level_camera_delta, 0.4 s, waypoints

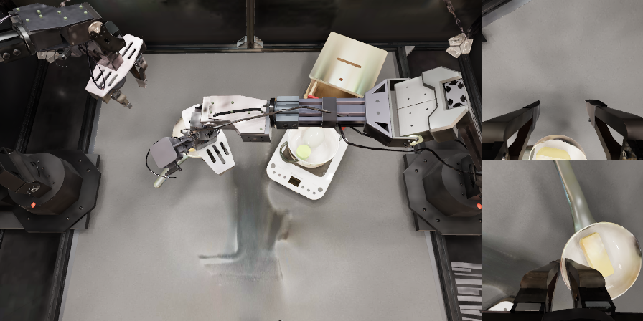R -92 683 274, -15 99 8, -51 -15 85, 5. L -256 626 394, 1 100 0, 43 0 91, 51. Camera 766, -2 94 35, 100 3 0

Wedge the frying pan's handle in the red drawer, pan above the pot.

R529488511492555505495 L500500500500500500501
